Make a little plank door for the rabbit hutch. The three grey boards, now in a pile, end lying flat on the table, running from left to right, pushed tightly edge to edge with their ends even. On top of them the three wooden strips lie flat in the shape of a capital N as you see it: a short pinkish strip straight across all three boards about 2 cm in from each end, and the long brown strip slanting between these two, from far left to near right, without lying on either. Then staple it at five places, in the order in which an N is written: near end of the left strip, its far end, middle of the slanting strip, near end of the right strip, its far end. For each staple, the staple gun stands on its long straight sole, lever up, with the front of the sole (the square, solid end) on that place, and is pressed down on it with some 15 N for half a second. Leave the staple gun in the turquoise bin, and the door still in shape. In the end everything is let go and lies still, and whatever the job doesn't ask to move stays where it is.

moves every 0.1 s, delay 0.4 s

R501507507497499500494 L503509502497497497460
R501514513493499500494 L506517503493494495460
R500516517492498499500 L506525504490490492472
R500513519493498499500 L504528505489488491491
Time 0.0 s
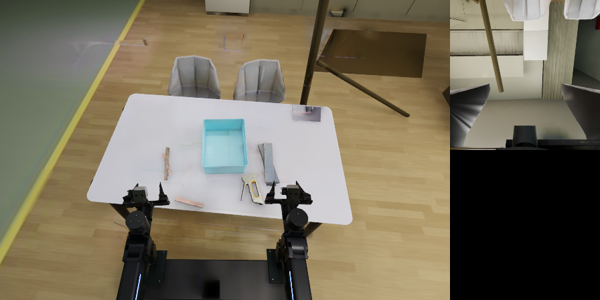C557 R561713357502510599400500502084 L428712355494510599400500494084

R501512521493497499500 L504527505490487490500
R501511523493497499500 L504525505490487490500
R501514525492497498500 L505523506490487489500
R501518527490497498500 L507523507490486488500
R502521529488497499500 L507523506490487488500
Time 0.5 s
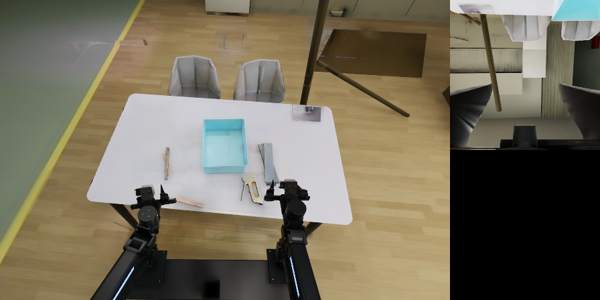C557 R561722363501526597400501501079 L432723357487527596401507485043

R502522529488497499500 L506522505490487489500
R501517522491497499500 L504518504492490492500
R501518522490497499500 L504519502492491493500
R501523525487497499500 L504520502491491493500
R501524522487497499500 L504519502491491494500
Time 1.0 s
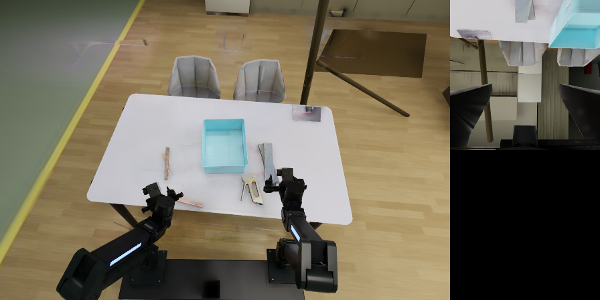C557 R562733377498546589400503497079 L436736360476549584409520463043

R501526521486497499500 L505521502490491493500
R501527524485497499500 L506523502489491493500
R500525521486497499500 L505521501490492493500
R500527520486497499500 L504521500490492493500
R501529522485497499500 L505523501488491493500
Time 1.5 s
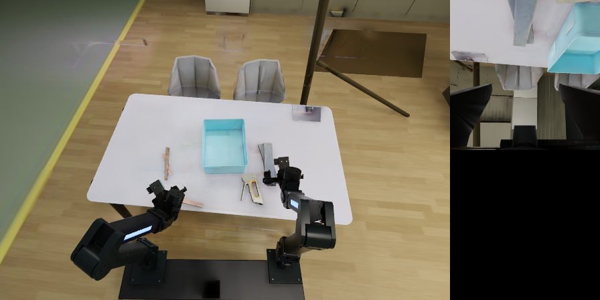C557 R563742387497561579400504493079 L439743361473560575416524451043

R501527519486498499500 L505522500489492494500
R501527518485498499500 L504522500489492494500
R501530521484497499500 L504524500488491493500
R501527517485497499500 L504521499489492494500
R500528516485497499500 L505523498488491493500
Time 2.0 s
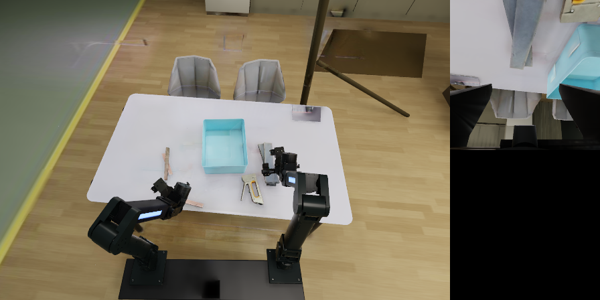C557 R563753399495576564401504488079 L442752363473574561426525437043

R501530519484497499500 L505527499487490493500
R500525513487498500500 L504522498489492495500
R500526511486498500500 L504523498488492494500
R500528517485498499500 L506528499486490492500
R501531518484497499500 L508533499484488491500
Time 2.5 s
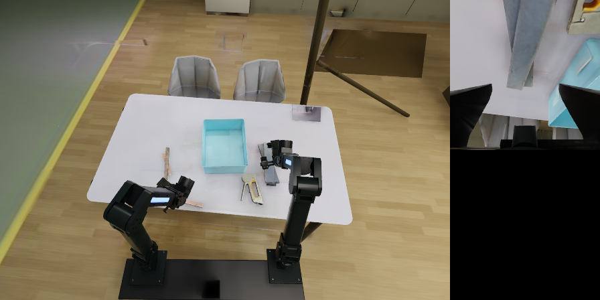C557 R564764410495588547401503484079 L446762365477586545438523425043

R501530513484497499500 L509534498483488490500
R500526509486498500500 L507532497484489491500
R499521505489499500500 L505528496486490493500
R499518501491499500500 L504524495488492495500
R499513498494499500500 L501516494491495497500
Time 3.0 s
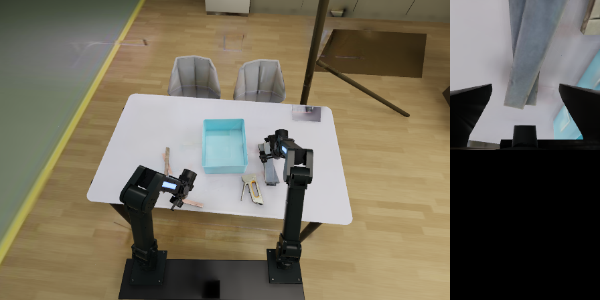C557 R565775421496596529402502480079 L451773367485595526453517413043

R499510496496499500500 L500514493492496498500
R498507496 L499514493492496499500
R498507496 L499514493493496499500
R499507496 L499513493493497499500
R499507496 L499512493493497499500
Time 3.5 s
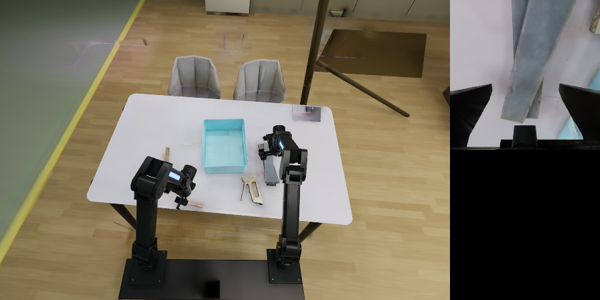C557 R565780425496598518402500479079 L455783369495599511466509406043

R499505497 L498512493493497499500
R499503499 L498512493493497499500
L498511492494498500500
L497508491495499501500
L496506491496499502500
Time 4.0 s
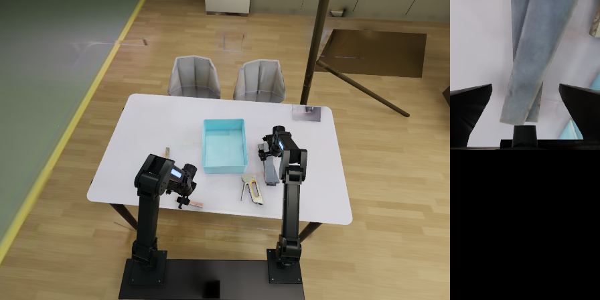C557 R565782424496599517402500478079 L456786370499600506470505405043

L496505492496499502500
L495505492496500502500
L495505492496500502500
L496504493497500501500
L497502497
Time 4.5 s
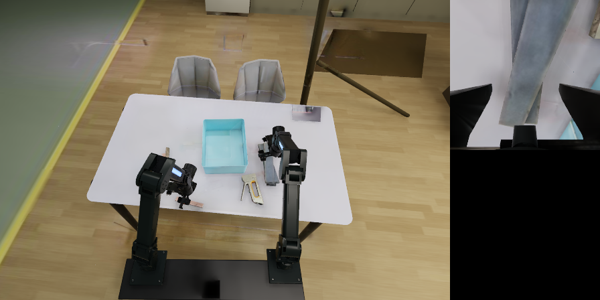C557 R565782424496599516402500478079 L457788370501600503473503404043

L498501498
L499501498
hold
hold
hold
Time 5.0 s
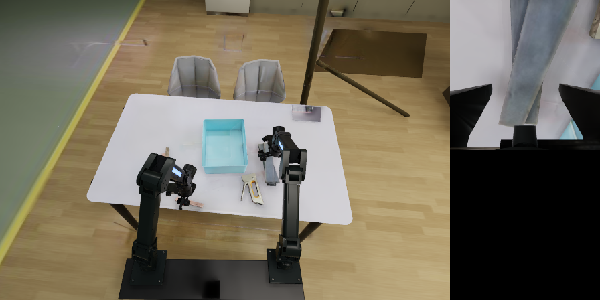C557 R565782424496599516402500478079 L456789368500600500473500404043

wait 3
R497511500498500500500 L500508501
R495522501497500500500 L499516501
R496529499497500500500 L499518503501499500500
R498527498 L500514505
R500520501 L501511506
R501511503 L501506505
R501509503 L501505504
R501509503 L501506504
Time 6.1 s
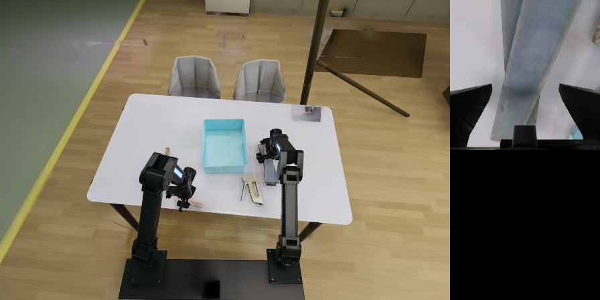C557 R563790424496599512403499477079 L455795367499600498473498404043

R501510502 L500506503
R501509501 L500505503
R502507502 L501502504
R502507502 L501500503
R502507501 L501499503
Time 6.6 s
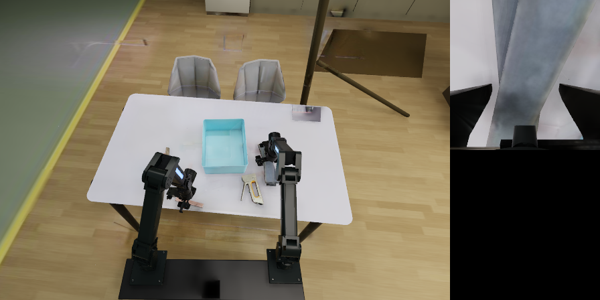C557 R563797424496599513403499477079 L455799367500600499473499404043

R502507501 L501500503
R502504501 L501500503
R502503501 L501499503
R501503500
R501503500
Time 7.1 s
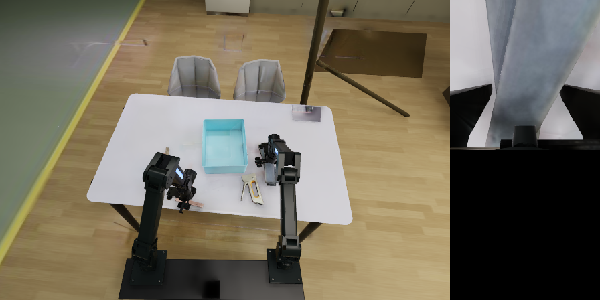C557 R563800424496599513403499477079 L455799367500600499473499404043

R501503499499500499460
R501503499499500499460
R501503498499500500460
R500503497499500500460
R500502497499500500460
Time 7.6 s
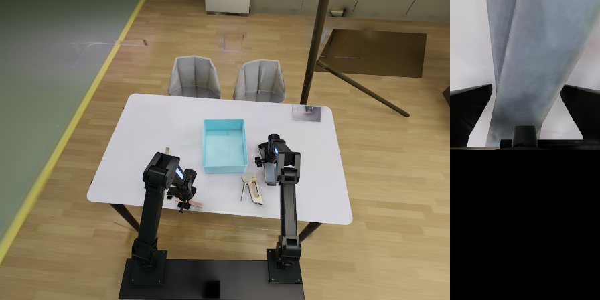C557 R563800425496599514403499477072 L455799368500600500473500404043

R500502497499500500460
R500502498
R500502498
R500502498
R500502498
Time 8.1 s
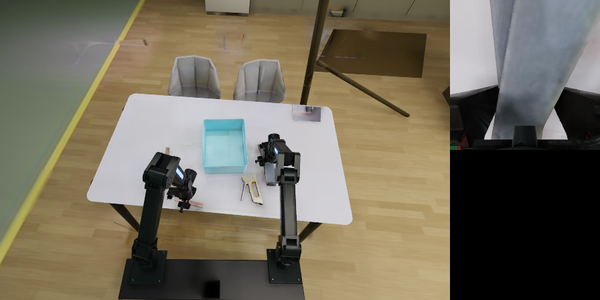C557 R563800425497599514403500477053 L455799368500600500473500404043

R500502498
R500502498
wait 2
R500494499 L500502500
R500487499 L500503500501500501500
R500481498 L500503500501500501460
R500474500 L500503499500500500460
R500468505 L499502497499499500472
R501465511504500500490 L499502497499500500481
R501472513505500500490 L499502497499500500481
R500480512505500500490 L499502497499500500481
R500485511505500500490 L499494497
R500484512505500500490 L499487498
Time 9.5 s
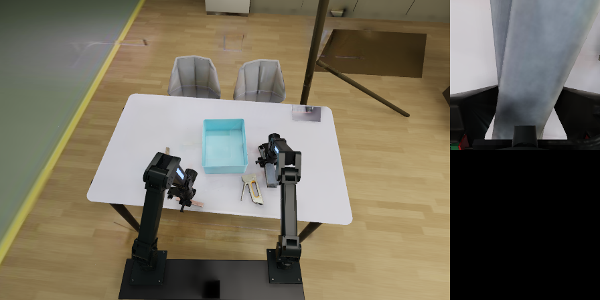C557 R563796421496600508403498477053 L456800369499600502473501404021

R500483515505500500490 L499483499
R501483515506500500490 L500488500
R501486511505500500490 L500491498
R500493506 L500491498
L500489500
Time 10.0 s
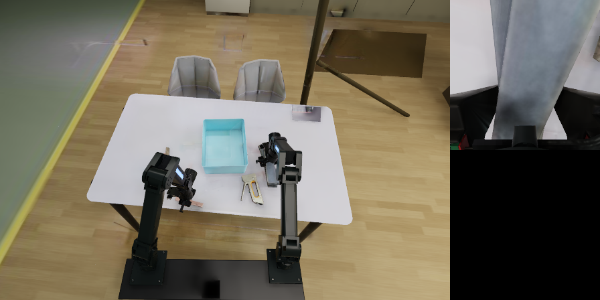C557 R563794421496600508403498477053 L455797368499600501473501404021

L500490500
L500491499
L500491499
L500492499
L500495499
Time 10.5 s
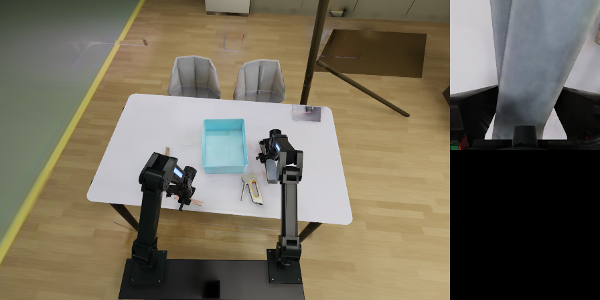C557 R563790424496599513403499477053 L455793369499600501473501404021

L500497499
hold
L501498500
hold
hold
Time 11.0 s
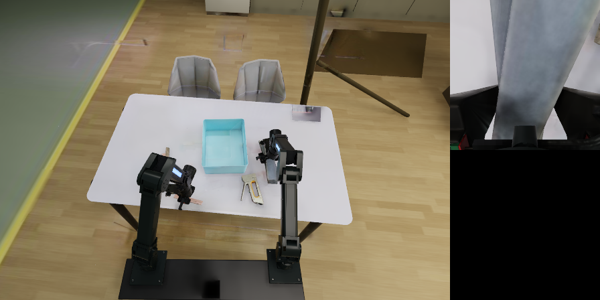C557 R563790424496599513403499477053 L455790368499600501473501404021

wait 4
R499500489500497500490 L492499504500507500490
R499500478500494500490 L484498507500514500490
R498499470500492500490 L478497509500518500490
R499497469502490500490 L480497509500520500490
R501497477502492499490 L486498507500516500490
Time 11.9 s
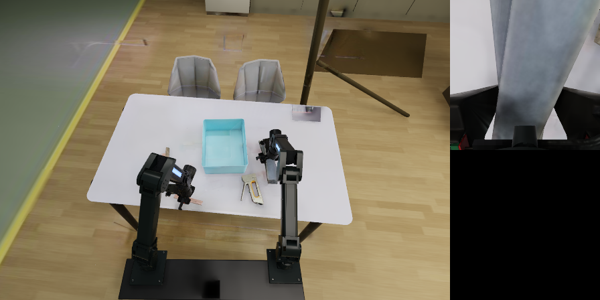C557 R563791423496599512403499476053 L455790368499600500471500404021

R501498476502492500490 L488498506500515500490
R500499471502491500490 L487498507500515500490
R499499467502490500490 L485498508501516500490
R497499467502489500490 L485498508501516500490
R496498467502488500490 L486498507500516500490
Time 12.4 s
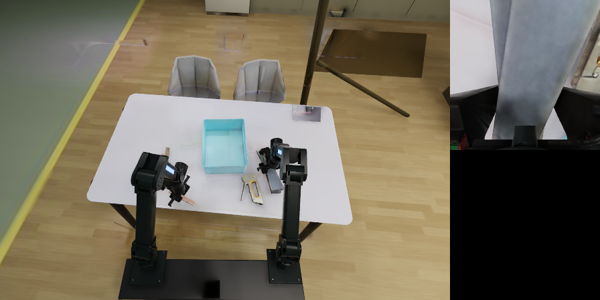C557 R563791409495599510406499465053 L447789371499600500451500413021

R495498466502487500490 L486498508500515500490
R497498478502491500490 L491498505501511500490
R491498481502488500490 L489499505500513500490
R484498477502484500490 L485499507500517500490
R485499479501486501490 L486499507501514500490
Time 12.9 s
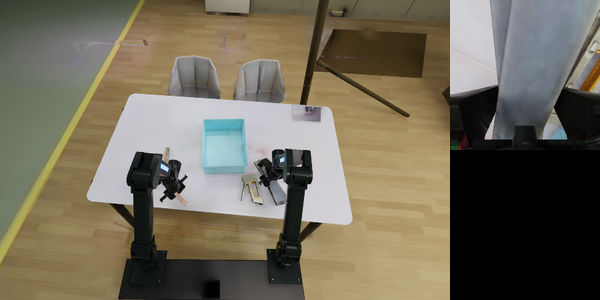C557 R562790391493599510413499450053 L440788373499600500433499426021

R479500484501484501490 L485499507500516500490
R475499486501481501490 L483499509500519500490
R468499486501478500490 L478498510500522500490
R465499487500478500490 L478498509500523500490
R464499491500478501490 L479498509500524500490
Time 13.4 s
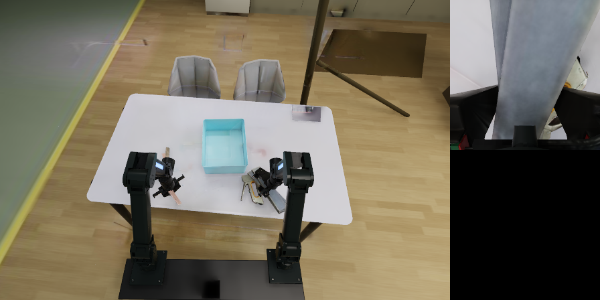C557 R557790381491599509425499434052 L434787375499600500419499441021

R463499493500478501490 L479499510500524500490
R476499494500486500490 L487500507500516499490
R475500496500487500490 L488500506500514499490
R471501497499486500490 L486499507500516499490
R471501497499486500490 L486499507501515500490
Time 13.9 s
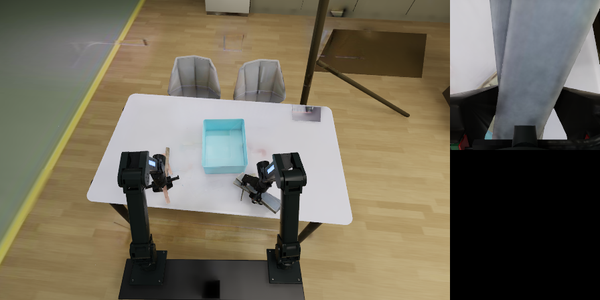C557 R542790376488599506451500413052 L424785379499600500405499469021

R469501497499487500490 L487499507501514500490
R467502499498487500490 L488500507500514499490
R463502501499487500490 L485499508500514499490
R477501498499491500490 L491500505500510499490
R478501499498492500490 L498501503501505499490
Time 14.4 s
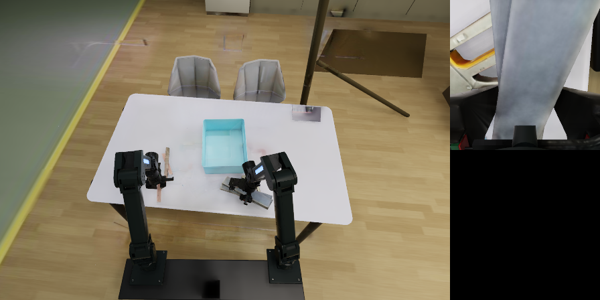C557 R528790376486599505473501404052 L417785381498600500400498491021

R473502502498491499490 L501501502
R464501504499489500490 L501501503
R475501500499492500490 L502501502
R477502500498493499490 L502501502
R472503502498492499490 L501501502
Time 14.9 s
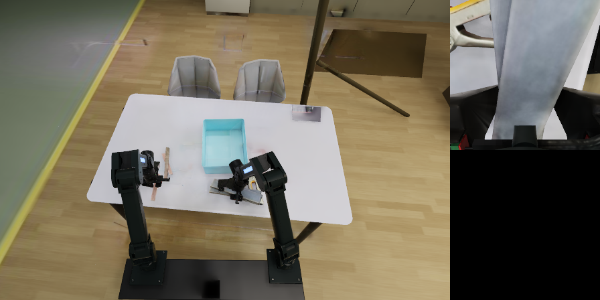C557 R512790378486599502491500400052 L412784383498600499400498505021

R464502503499490500490
R475501499498492500490
R478504499498495499490
R473506500498496499490
R466507502499495500490
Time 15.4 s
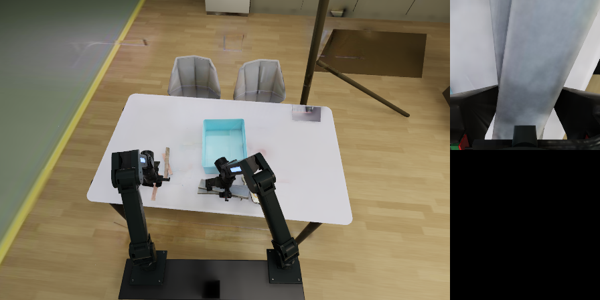C557 R496791381485599500506501400052 L413784383499600500400499506021

R475504498498496500490
R481506498
R483507498
R483508499
R484506497
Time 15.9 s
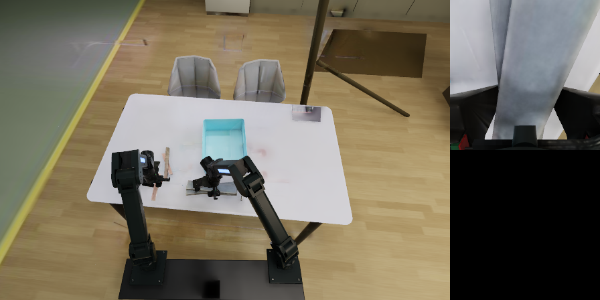C557 R482792382485599499515502401052 L413784383499600500400499506021

R488505497
R494504498
R497505498
R499507498
R499509498
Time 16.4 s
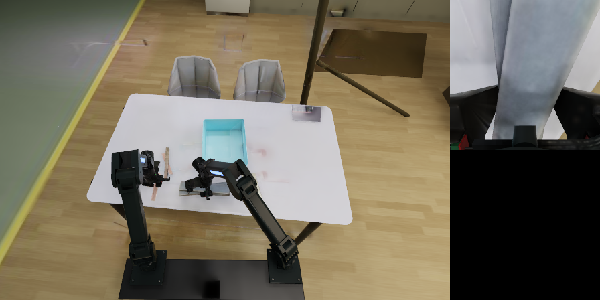C557 R474795383485599498515500401052 L413784383499600500400499506021

R498509498
R498509498
R498506499
R499504499
R500502499
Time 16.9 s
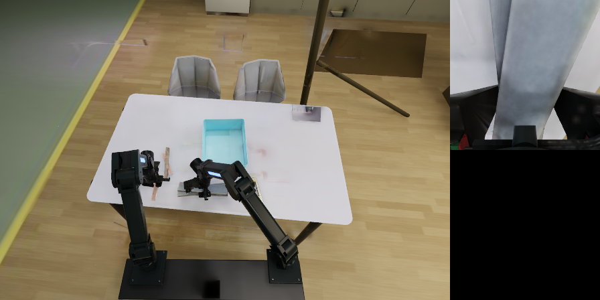C557 R472798383486599497515499401052 L413784383499600500400499506021

R501501498
R501501498
R501501498
hold
hold
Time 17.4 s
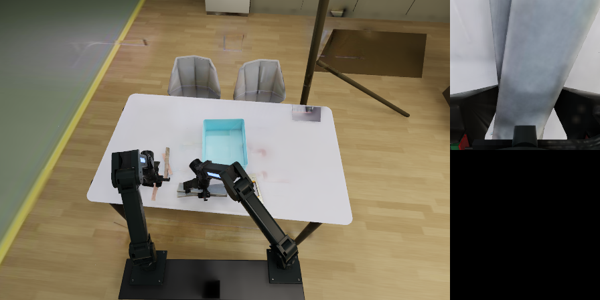C557 R472799383486599497515499401052 L413784383499600500400499506021

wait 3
R502503502
R504506503500502500490
R504505502
R503504502
R503503501500500499516
R502502501500500499516
R501501500500500500514
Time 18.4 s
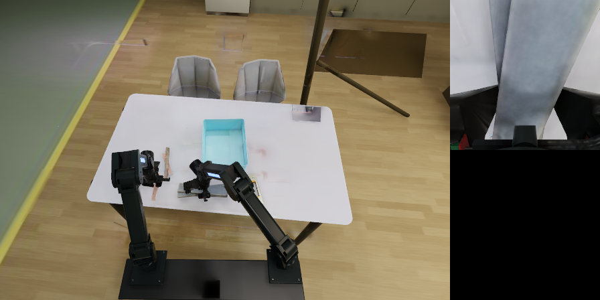C557 R472800383486599498514499401052 L413784383499600500400499506021

R502502499
R502502499
hold
hold
R500499500500502507500
